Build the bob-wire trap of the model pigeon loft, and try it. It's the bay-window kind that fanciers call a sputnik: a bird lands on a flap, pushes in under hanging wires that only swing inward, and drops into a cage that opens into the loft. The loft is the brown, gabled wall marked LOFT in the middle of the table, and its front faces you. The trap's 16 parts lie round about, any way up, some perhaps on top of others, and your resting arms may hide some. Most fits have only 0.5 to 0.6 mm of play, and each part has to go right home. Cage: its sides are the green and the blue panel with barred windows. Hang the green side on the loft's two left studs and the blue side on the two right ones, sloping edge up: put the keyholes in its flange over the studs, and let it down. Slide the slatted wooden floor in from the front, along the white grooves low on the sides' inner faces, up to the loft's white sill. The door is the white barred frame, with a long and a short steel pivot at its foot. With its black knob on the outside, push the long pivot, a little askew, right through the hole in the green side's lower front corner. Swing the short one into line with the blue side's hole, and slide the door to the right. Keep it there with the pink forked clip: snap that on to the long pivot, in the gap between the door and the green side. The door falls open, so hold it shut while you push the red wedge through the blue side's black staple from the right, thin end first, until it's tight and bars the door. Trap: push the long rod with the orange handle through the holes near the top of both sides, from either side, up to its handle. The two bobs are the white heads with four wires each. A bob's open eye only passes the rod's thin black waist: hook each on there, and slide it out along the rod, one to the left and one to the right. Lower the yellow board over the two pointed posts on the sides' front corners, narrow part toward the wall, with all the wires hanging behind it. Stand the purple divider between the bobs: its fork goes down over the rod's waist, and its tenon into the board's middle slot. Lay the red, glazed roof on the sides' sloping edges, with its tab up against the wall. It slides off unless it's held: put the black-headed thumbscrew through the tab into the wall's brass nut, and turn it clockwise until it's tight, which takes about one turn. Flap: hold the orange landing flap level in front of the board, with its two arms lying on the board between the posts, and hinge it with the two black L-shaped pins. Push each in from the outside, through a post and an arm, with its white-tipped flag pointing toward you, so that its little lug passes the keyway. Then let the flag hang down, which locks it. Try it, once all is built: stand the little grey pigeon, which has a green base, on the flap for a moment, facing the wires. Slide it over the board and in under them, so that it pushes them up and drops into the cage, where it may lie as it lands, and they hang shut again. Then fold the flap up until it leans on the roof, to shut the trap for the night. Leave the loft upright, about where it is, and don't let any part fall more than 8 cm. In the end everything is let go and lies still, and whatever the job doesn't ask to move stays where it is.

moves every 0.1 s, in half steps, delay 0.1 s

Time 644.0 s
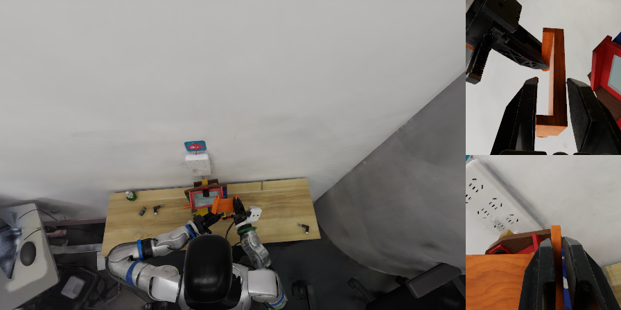C564 R504739319471509595579559518007e540743235 L491738304578525558442563551020e413718263

L510512516
L513508515
L514506516
L507506513
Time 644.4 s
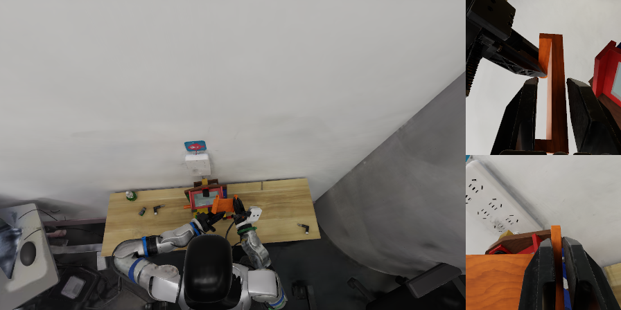C564 R504739319471509595579559518007e540743235 L494739306577526558441563551020e415721265

L505506512
L508504511
L512502512
L510504512
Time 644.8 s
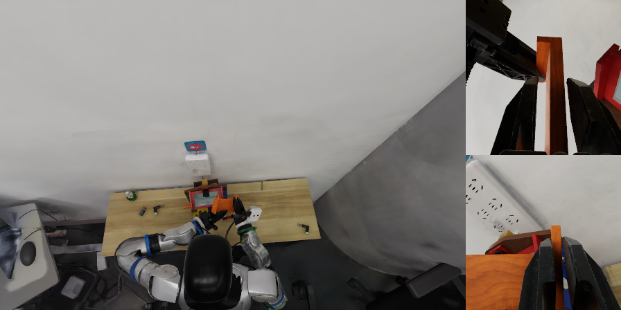C564 R504739319471509595579559518007e540743235 L495740307577526558441563551020e417722267

L504502509
L502500505
L500498504502500501479
L498498504502500501479
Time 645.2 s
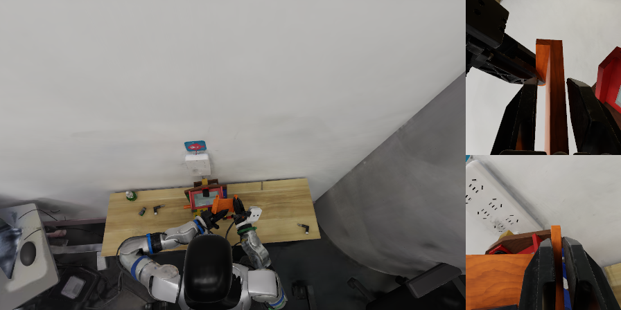C564 R504739319471509595579559518007e540743235 L496740308577526558441563551010e417723268

L498498504502500501491
L498498504502500501491
L500498504502500501491
hold
hold
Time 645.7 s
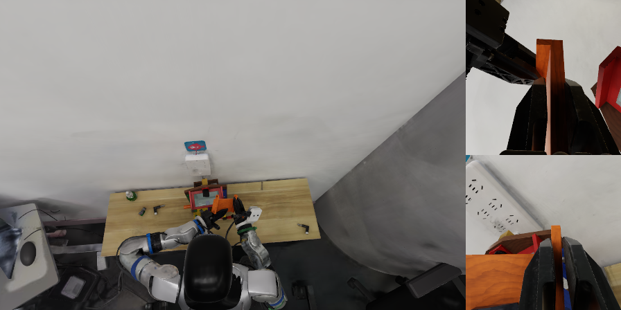C564 R504739319471509595578559518007e540743235 L496740308577526558441562551010e417723268

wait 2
R500500500501500498514
R500500500500500500512
R500500500500500500509
L502496496
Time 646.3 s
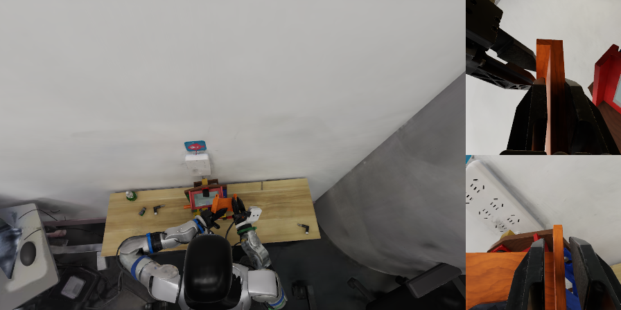C564 R504739319470509595578560519018e540743235 L495741309576527559439561551010e417723268

L502498496
L502498496
R505500489
R508500479
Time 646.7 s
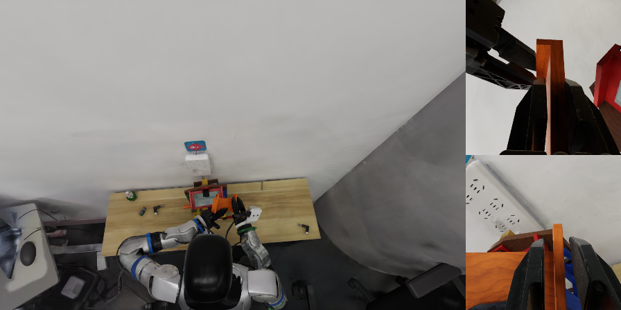C564 R504739318470509595578560519018e540743234 L496740308577526558440562551010e417723268

R510498476
R507496481
R505496485
R505498485
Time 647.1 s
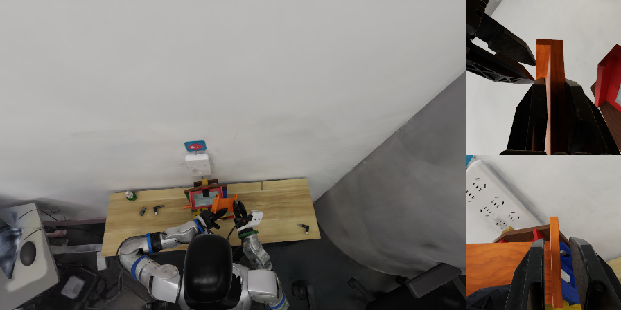C564 R506739314471509595578560518018e541742230 L496740308577526558440562551010e417723268

R504498482
R504498482
R505498485
R503498490
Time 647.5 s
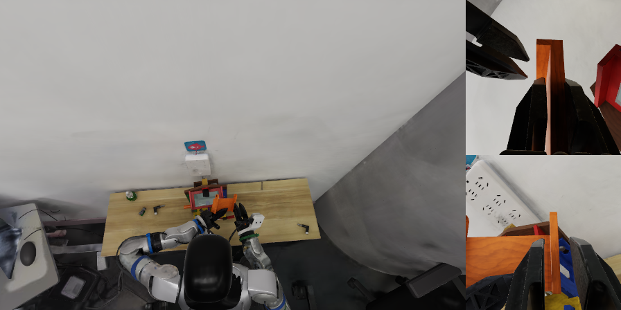C564 R506738312471509595578560518018e541740228 L496740308577526558440562551010e417723268

R502498496e511494501
Re510496503
hold
hold
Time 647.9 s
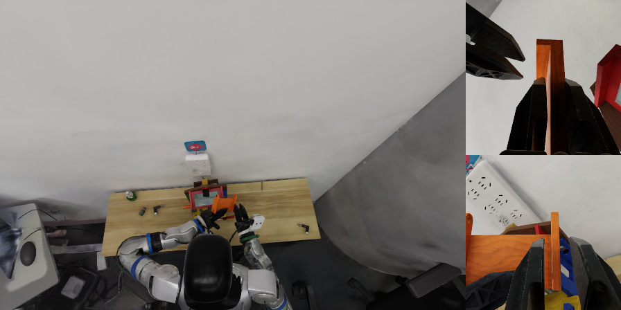C564 R506738312471509595579559519018e543740228 L496740308577526558440562551010e417722268

hold
R502510479490498511540 L480494499
R504516460480494522540 L459488497499500497491
R498542432466478514533 L428488478496506494491
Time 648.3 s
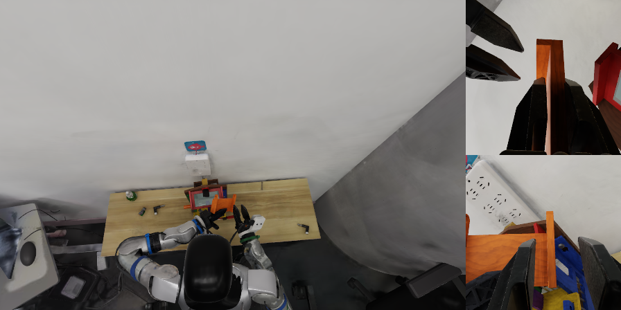C564 R507740308469513594576564516051e545737225 L492740308576527559439561552010e414719265

R496562418458462504514 L416490454494514490491
R477572433463448493505 L434518422483524480491
R463568457472442493500 L460542406473528469491
R464550482484452496500 L489570423461514452491
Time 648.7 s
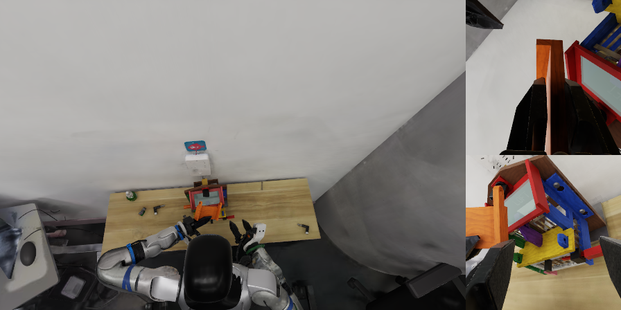C564 R503751297445531578571566524065e553730223 L480743296586523546453571552010e408711255

R473538487487462500500 L496592445453496446491
R486520493490480502500e517496529 L509592473450478444491
R495512493493490501500 L511590487446468446491
R502506496 L513572500451468455491
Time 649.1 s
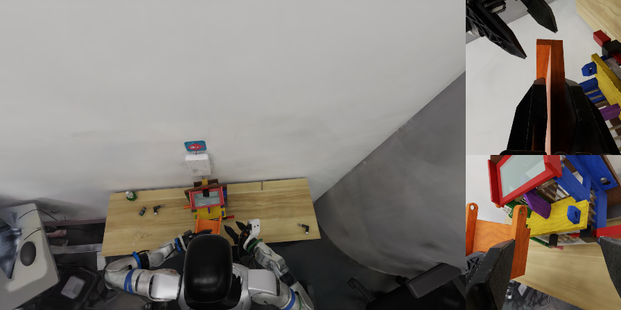C564 R500755295433536565567567531065e557730229 L483757290586503551483596523010e412724250

L513564502453470461491
L512546499463478471491
L512538495470484476491
L504524491482492487491
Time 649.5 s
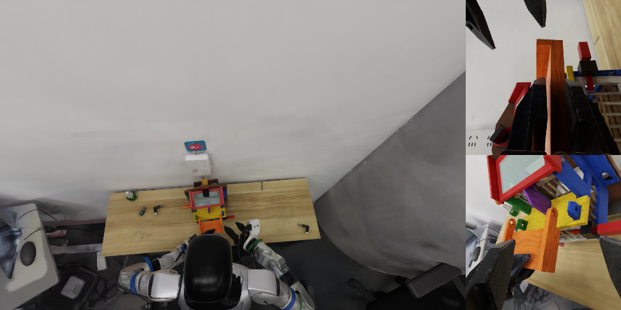C564 R500755295433536565567568531065e557729229 L484763291578498562498600506010e417732248

L504516488487498494491
L502512487492502498491
L504510487492502498491
L504510488492502498491
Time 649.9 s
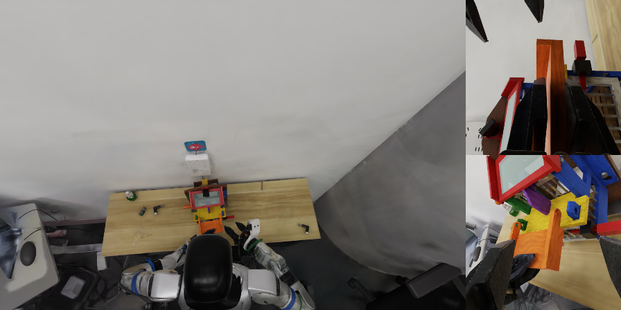C564 R500755295433536565567568531065e557729229 L484764291577498563500600504010e418734248

L504508488492502498491
L503506490494502499491
L501504494e503504490
L502502496e503504490
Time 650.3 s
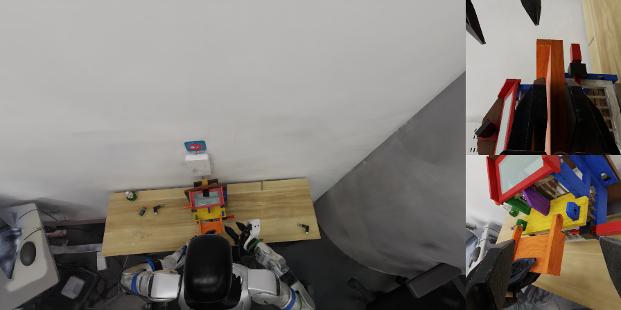C564 R500755295433536565567568531065e557729229 L485765290578499563501600500010e418734247

hold
L501498503
hold
hold
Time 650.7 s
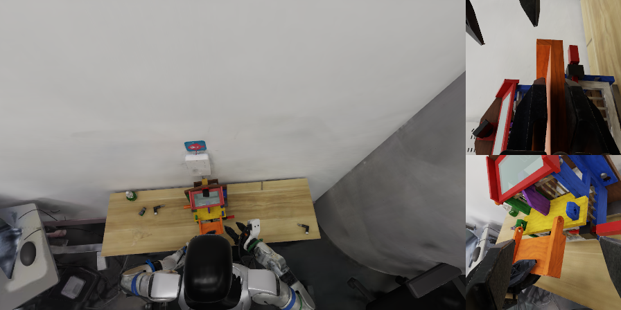C564 R500755295433536565567568531065e557729229 L485765290578499563501600500010e418734246

hold
hold
hold
L500504504
